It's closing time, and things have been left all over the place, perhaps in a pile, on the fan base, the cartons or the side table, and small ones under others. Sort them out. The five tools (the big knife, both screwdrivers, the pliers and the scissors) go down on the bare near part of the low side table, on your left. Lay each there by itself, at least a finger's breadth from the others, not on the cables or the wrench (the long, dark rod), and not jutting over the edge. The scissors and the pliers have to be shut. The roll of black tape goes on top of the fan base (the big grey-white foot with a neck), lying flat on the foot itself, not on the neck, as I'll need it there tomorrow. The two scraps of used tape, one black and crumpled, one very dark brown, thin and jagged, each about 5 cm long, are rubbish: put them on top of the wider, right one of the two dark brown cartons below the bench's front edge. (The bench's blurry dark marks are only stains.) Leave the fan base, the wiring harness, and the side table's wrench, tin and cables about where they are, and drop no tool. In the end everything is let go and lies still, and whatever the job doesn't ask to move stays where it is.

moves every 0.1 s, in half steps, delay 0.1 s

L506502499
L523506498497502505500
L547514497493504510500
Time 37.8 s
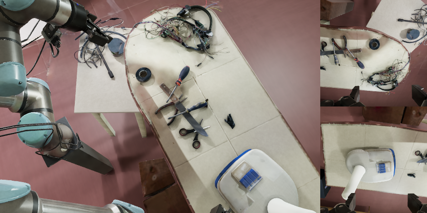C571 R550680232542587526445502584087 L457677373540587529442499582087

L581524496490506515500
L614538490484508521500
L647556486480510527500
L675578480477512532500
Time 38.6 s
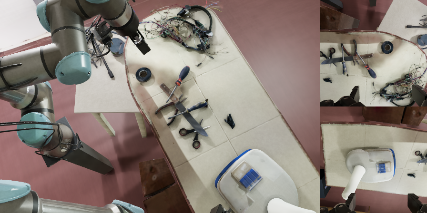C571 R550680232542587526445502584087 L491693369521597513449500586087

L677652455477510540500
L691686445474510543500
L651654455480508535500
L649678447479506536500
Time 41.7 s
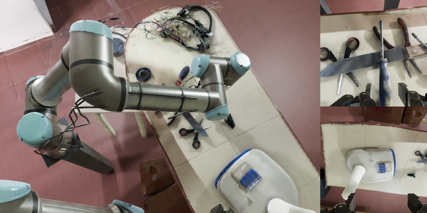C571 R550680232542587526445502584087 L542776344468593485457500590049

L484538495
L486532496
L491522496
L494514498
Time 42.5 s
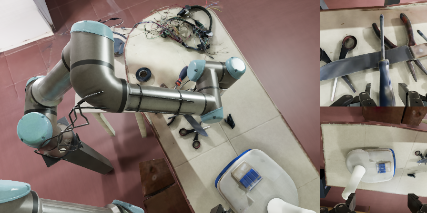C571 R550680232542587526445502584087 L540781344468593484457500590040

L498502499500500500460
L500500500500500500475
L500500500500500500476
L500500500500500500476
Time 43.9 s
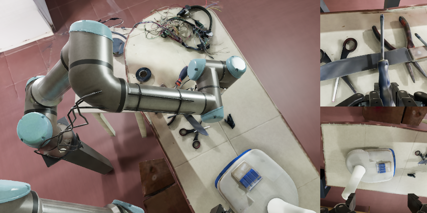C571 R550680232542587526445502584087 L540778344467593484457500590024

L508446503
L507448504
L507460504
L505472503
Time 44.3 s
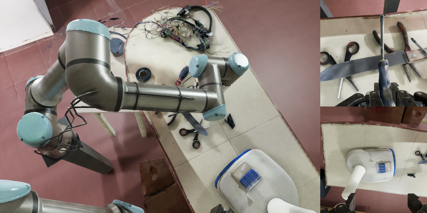C571 R550680232542587526445502584087 L541772344467593484457500590024

L505482503
L503488502
L503492502
L503494502
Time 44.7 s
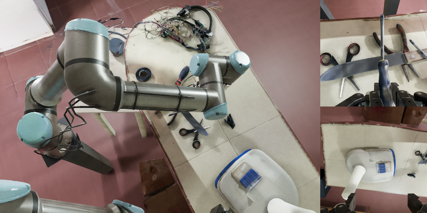C571 R550680232542587526445502584087 L541771344467593484457500590024

L502494504
L501496503
hold
hold
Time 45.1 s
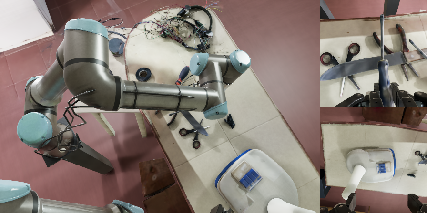C571 R550680232542587526445502584087 L541770344468593484457500590024

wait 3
L494502513500496500490
L475500546503484499490
L443496599505464496490
L400492657507442493490
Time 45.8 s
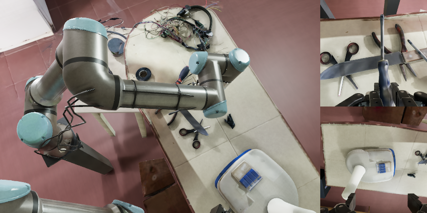C571 R550680232542587526445502584087 L540770347469594484454500589024

L348490711511418490490
L367490678508430491490
L321490701511414490490
L362494646507436493490
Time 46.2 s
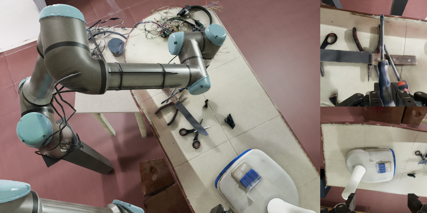C571 R550680232542587526445502584087 L524768370478595480429499571024

L307494672510416492490
L348496628506434494490
L282496652510412492490
L327498612507430493490
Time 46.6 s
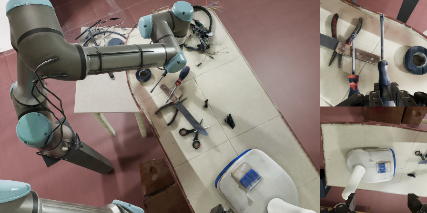C571 R550680232542587526445502584087 L504768389488597478411499546024

L262498627510408492490
L311500592507428493490
L249502597510406492490
L303502568507428493490
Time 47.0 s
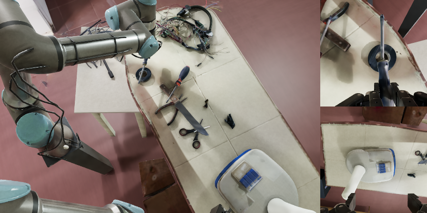C571 R550680232542587526445502584087 L478767404498598479401501513024

L246506561510406492490
L305506540506428494490
L255510529508410491490
L224512506508396491490
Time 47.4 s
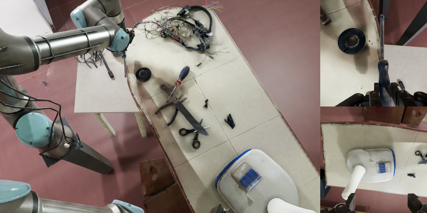C571 R550680232542587526445502584087 L451768411508598484402504479024

L273512498507416493490
L258514476508408491490
L267518458508408491490
L277518443508410491490
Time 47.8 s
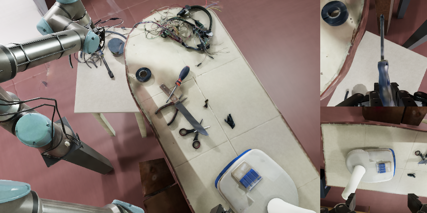C571 R550680232542587526445502584087 L421769411516598492418509444024

L303518439507418493490
L352516445506436494490
L405510459505458496490
L445508474502476497490
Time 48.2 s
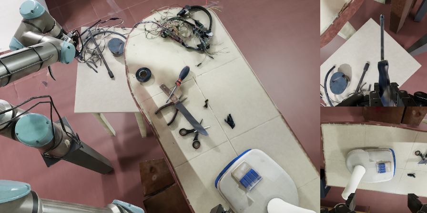C571 R550680232542587526445502584087 L399771404520598501440513421024

L473504487501488498490
L488502492500494500490
L495502497
hold
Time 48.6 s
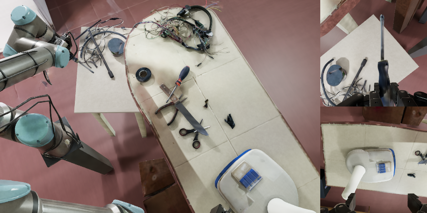C571 R550680232542587526445502584087 L395771402520598503444514418024

hold
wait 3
L505504503498498499490
L513516513498494499490
L530536527497488498490
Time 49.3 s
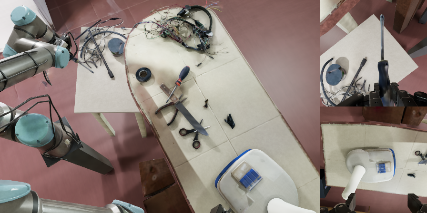C571 R550680232542587526445502584087 L395772402520598503445513417024

L548560543497480498490
L568588556494472498490
L586616566494464498490
L601642565491458499490
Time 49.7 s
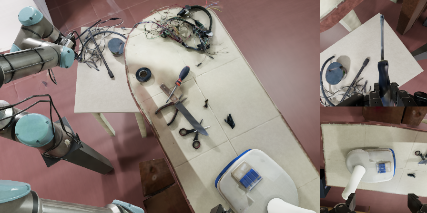C571 R550680232542587526445502584087 L401780408520598503453512412024

L611666560491452499490
L619688549489448498490
L621704534489446498490
L617714514489444498490
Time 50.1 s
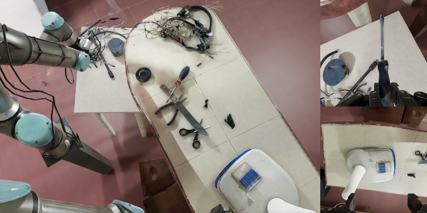C571 R550680232542587526445502584087 L415800415520598503472509404024

L610718495489444498490
L599714476489446498490
L584704462489450498490
L569686452489454498490
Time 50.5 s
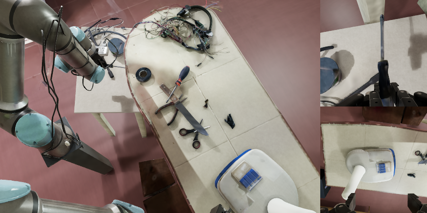C571 R550680232542587526445502584087 L427826414520598503495504400024

L553660448491460499490
L539630451494468498490
L525596461496476499490
L516562475497484498490
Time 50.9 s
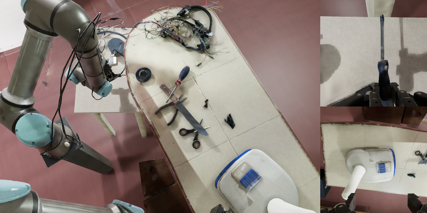C571 R550680232542587526445502584087 L434845408520598503511501401024

L510536485498492499490
L505518492
L503508495
L504504498
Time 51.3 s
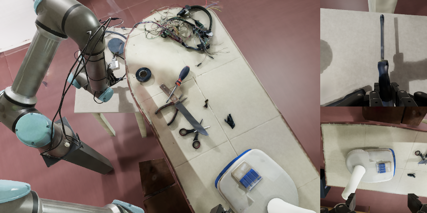C571 R550680232542587526445502584087 L434849407520598503515500401024

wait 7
L497512501
L498524503
L498536503500498500490
L498542503
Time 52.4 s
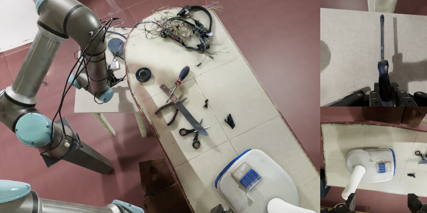C571 R550680232542587526445502584087 L435851407520598503515500401024

L496540502
L496534502
L497528501
L497518501500498500518
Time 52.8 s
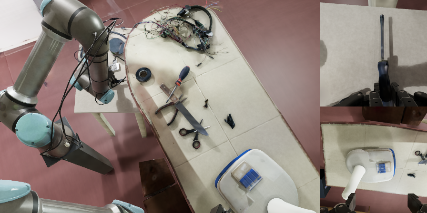C571 R550680232542587526445502584087 L435855407520598503515500401024

L499512502500498500518
L499506502500498500518
L499504502500498500518
L499502502500498500517
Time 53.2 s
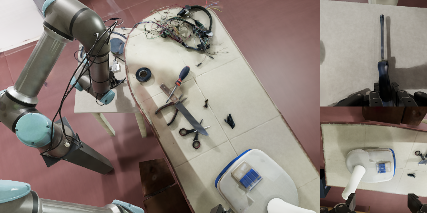C571 R550680232542587526445502584087 L435857407520598503516500401039

hold
hold
hold
hold
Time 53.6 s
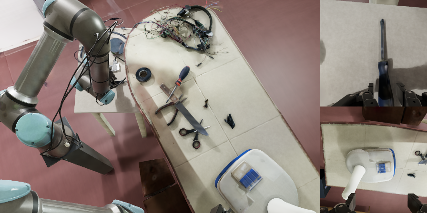C571 R550680232542587526445502584087 L435857407520598503517500401041

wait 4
L497488498
L494476498
L492464497
L491456499
L491454499
L491454499500502500516
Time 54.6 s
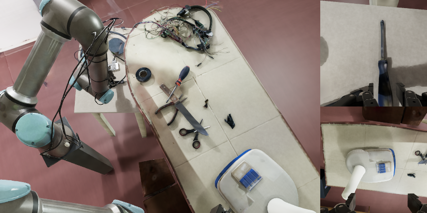C571 R550680232542587526445502584087 L434853407520598503517500401041

L492452497500502500516
L492452497500502500516
L494462498500500500516
L497474498500500500508
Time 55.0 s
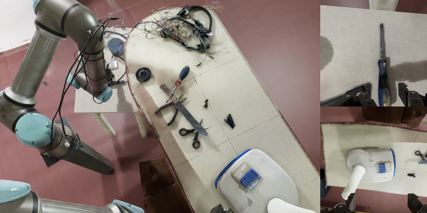C571 R550680232542587526445502584087 L432847407520598503516500401057

L498484499
L498492499
L498494499
hold
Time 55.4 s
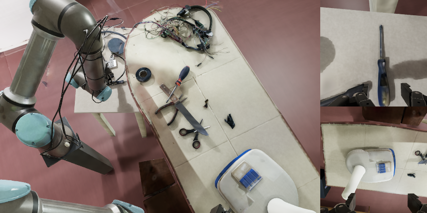C571 R550680232542587526445502584087 L432846407520598503516500401057

hold
hold
hold
hold
